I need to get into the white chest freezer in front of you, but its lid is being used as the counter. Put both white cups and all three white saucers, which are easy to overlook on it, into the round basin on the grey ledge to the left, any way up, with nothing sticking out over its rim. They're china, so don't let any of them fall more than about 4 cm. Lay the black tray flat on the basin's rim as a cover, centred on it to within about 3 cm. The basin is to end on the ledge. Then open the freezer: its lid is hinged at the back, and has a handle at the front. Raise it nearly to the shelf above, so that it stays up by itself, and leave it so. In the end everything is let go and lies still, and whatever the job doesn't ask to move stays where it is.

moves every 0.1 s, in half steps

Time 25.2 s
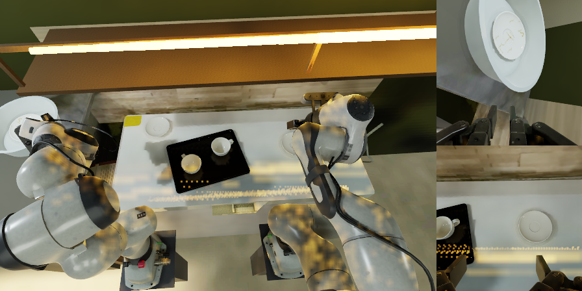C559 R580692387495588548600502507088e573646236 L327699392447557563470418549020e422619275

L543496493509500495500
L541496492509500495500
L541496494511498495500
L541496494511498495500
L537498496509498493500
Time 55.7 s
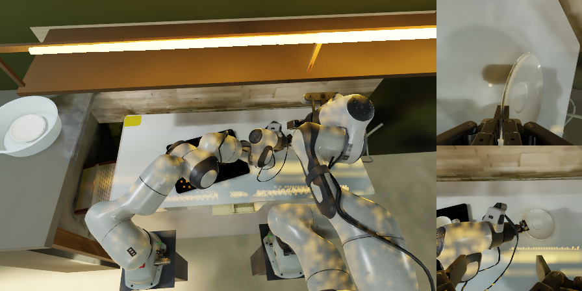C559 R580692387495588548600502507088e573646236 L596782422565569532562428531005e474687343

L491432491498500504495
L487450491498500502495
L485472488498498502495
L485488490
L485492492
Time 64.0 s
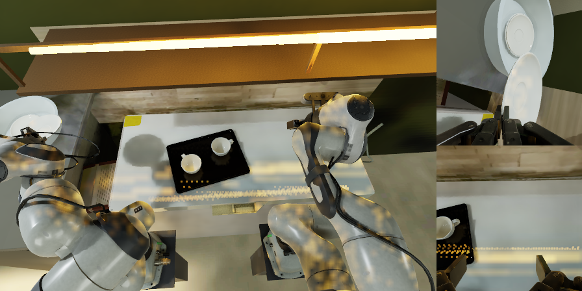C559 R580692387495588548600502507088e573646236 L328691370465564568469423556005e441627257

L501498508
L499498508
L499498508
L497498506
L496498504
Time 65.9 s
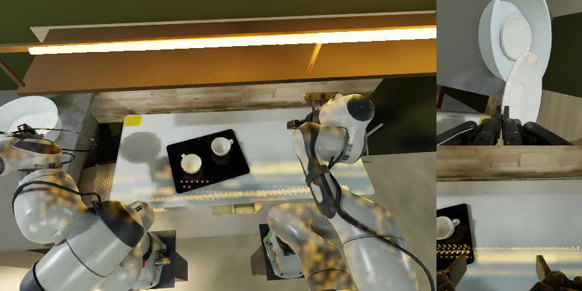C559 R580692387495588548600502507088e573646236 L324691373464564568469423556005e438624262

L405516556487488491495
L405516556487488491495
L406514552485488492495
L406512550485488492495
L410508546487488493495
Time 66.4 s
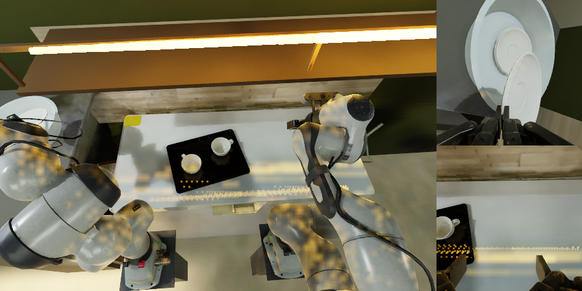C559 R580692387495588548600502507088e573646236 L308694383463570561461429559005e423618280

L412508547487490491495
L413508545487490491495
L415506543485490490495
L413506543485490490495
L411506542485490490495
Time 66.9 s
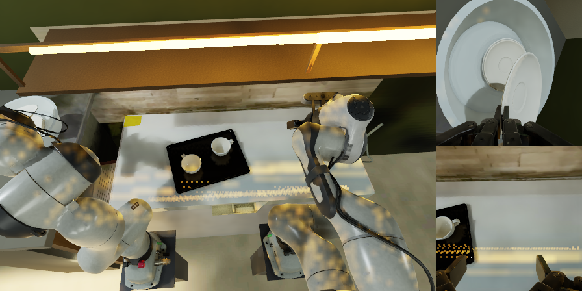C559 R580692387495588548600502507088e573646236 L292695393462576553455435561005e409619293

L411506542487490491495
L411516541487490491495
L413528539485490492495
L430526529487490494495
L443546520489492495495
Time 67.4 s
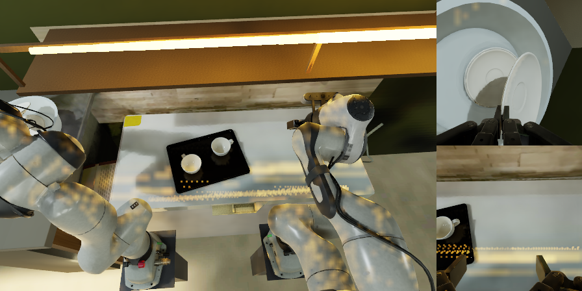C559 R580692387495588548600502507088e573646236 L277700403464580547448441562005e394624304

L457562509490494497495
L470558499490494497495
L479566494492496499495
L485570490494496503495
L489574489494496503495
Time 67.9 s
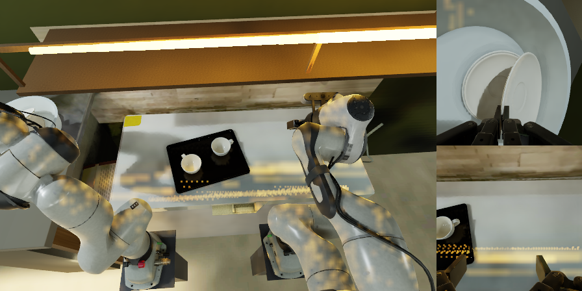C559 R580692387495588548600502507088e573646236 L272714405465583544445444562005e386628310

L495562487494498503495
L501546488
L507536487
L512540485
L514542483494502499495
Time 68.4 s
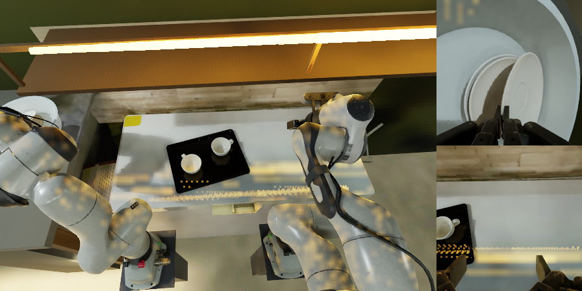C559 R580692387495588548600502507088e573646236 L270719405463582544446442561005e384630312

L514544483494502499495
L514544483494502497495
L516542482494502497495
L516540482492502495515
L516538482492502495515
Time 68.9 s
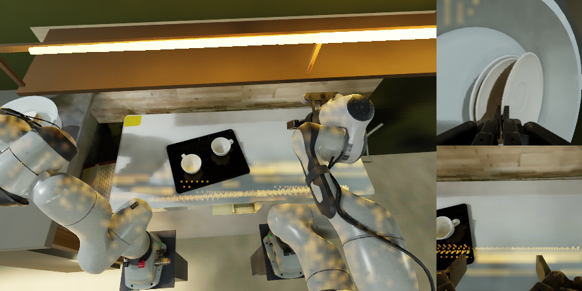C559 R580692387495588548600502507088e573646236 L270721406462581544446442561010e383630312

L516538482492502495515
L514528483494502497505
L510514485
L507502489
L505496490
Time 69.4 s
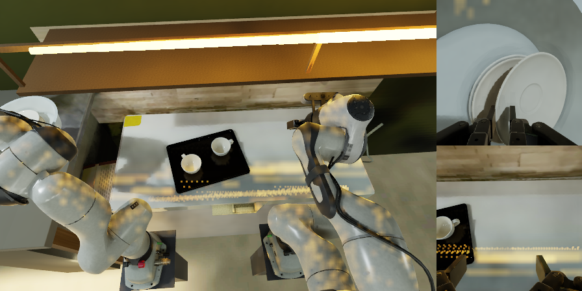C559 R580692387495588548600502507088e573646236 L272726404464583543445444562020e382631313

L505494490
L505492490
L505492492
L503492492
L507492489
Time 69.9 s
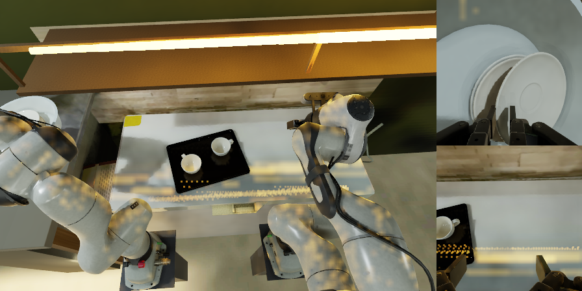C559 R580692387495588548600502507088e573646236 L272725404464583543446444562020e383631312

L512490483
L516490480
L517488478
L523454470
L530418465
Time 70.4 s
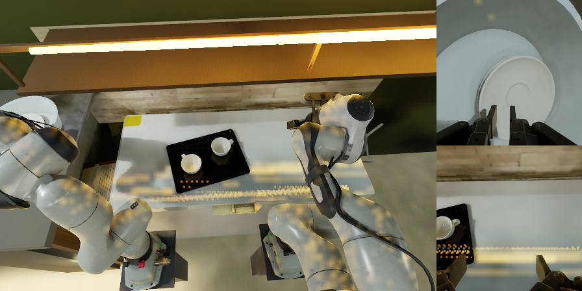C559 R580692387495588548600502507088e573646236 L274721400463582543446443562020e387628309

L537400460502500498500
L545394453504502496500
L550418449515504494500
L550442451523506492500
L550470451531510491505
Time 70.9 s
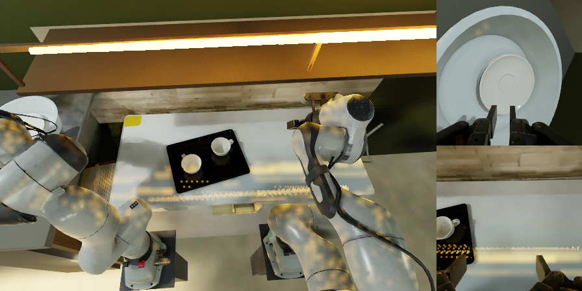C559 R580692387495588548600502507088e573646236 L279703394463579549447439559020e398622300

L549486455535510492505
L549494459539510490508
L547494461543512491500
L547490461545512491506
L544486463547512493500
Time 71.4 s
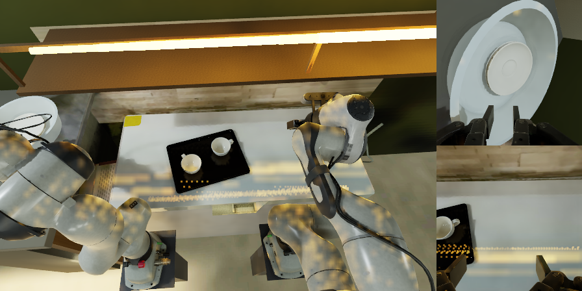C559 R580692387495588548600502507088e573646236 L288702383471563572448426543029e406619292

L542482462549512493505
L542480464549512493500
L531480477537508496500
L526480481535508496500
L524478487533506496500
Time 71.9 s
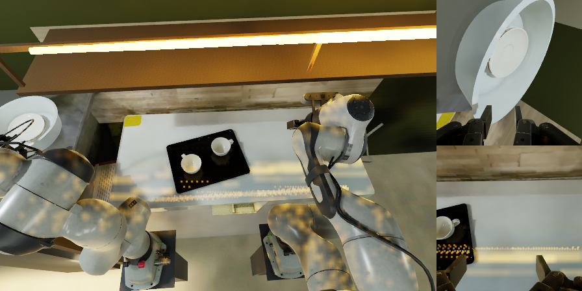C559 R580692387495588548600502507088e573646236 L294701376478544587448419527033e410618287

L524478487533506496500
L513482489524504499500
L511480489522504498506
L509478493522504498506
L509478493522502498506
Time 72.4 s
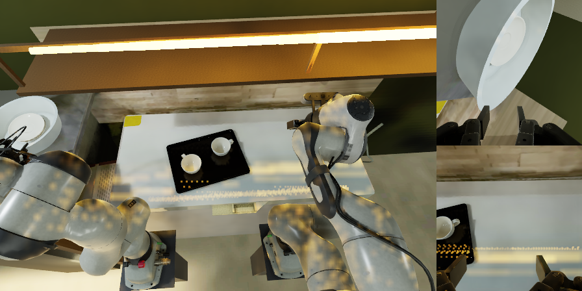C559 R580692387495588548600502507088e573646236 L298701373482533593447417519039e410618285

L507480491522502498500
L507482491522502498500
L507482491520502498500
L501484494514500500500
L496486500510500499500
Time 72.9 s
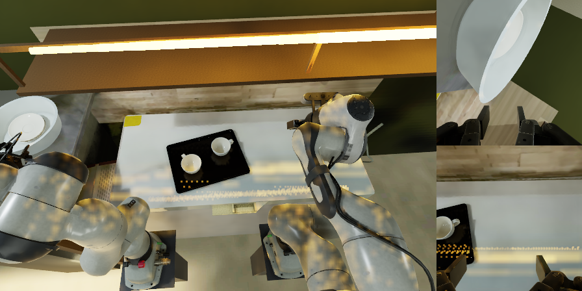C559 R580692387495588548600502507088e573646236 L300700371484525596447416512039e409618284

L494484503508500499500
L491484505508500499500
L492484503506498501500
L490486503506498501500
L492488503
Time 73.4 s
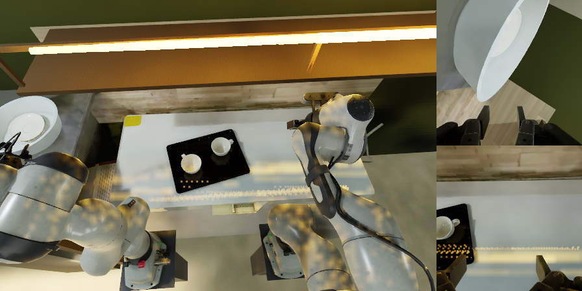C559 R580692387495588548600502507088e573646236 L300699371483522596447416510039e409618284

L494492503
L494496501
L494498501
L494498501
L496500502
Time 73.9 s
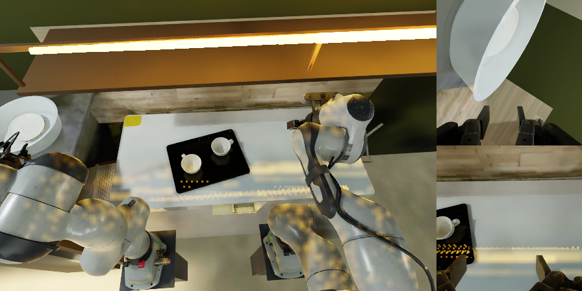C559 R580692387495588548600502507088e573646236 L300698371483521596447416509039e409618284

L496502502
L498504502
L498504502
L498504502
L498504502
L498504502
L498504502
L498504502
L505508509498504500500e494500503
L523518529493512507500e491500507
L552534558486526517500e486502515
L590556592475544527500e483502522
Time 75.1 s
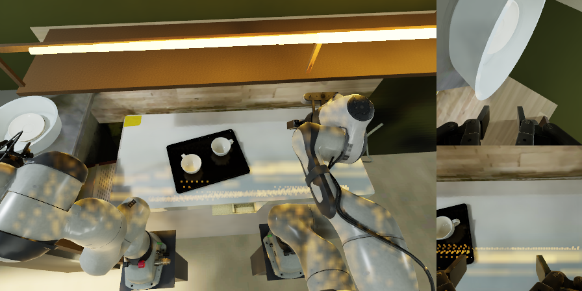C559 R580692387495588548600502507088e573646236 L303700375488523597452413514039e408618285

L632578619468562537500e478504532
L664596635463578548500e476504540
L692610638461592560500e474506549
L715620632464606570500e478508558
L734626618471620579500e481510564
